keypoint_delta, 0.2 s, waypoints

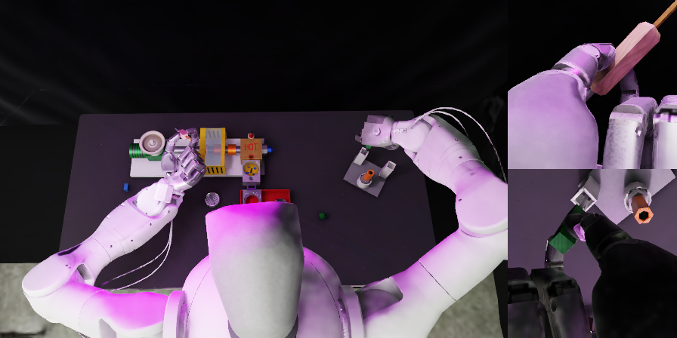R 352 1084 496, 21 91 37, 87 0 -50, 12, tips -45 -83 197, -44 -103 196, -28 -77 98, -6 -78 91, 12 -85 82. L -182 923 441, 4 -91 41, 92 19 33, 13, tips -43 86 192, -44 107 193, -26 79 99, -6 81 93, 13 87 83. Camera 1262, 0 94 35, 100 0 0

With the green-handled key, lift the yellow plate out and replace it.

R500487501511501492489501504 L499500501490498494514502502t500500500i500500500m500500500r500500500
